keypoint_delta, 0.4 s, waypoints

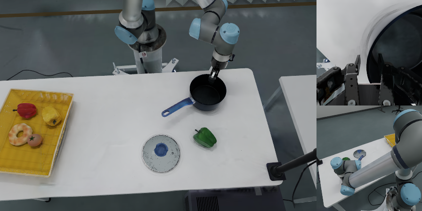R 255 962 632, -3 100 -6, -48 -7 -88, 36. Camera 1022, -2 89 45, 100 2 0

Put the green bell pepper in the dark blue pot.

R501458500499500500499500500
